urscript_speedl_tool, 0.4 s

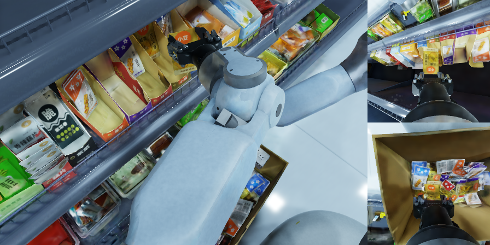R 127 913 381, -8 100 4, -65 -2 -76, 73. L -2 448 514, -32 34 88, -93 6 -36, 58. Camera 1179, 0 85 53, 100 0 0

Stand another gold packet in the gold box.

speedl(in_tool([0.002, -0.001, 0.020, 0.00, 0.00, 0.00]), a=5) # right
rq_move(73) # right
speedl(in_tool([0.000, 0.000, 0.000, 0.00, 0.00, 0.00]), a=5) # left
rq_move(126) # left
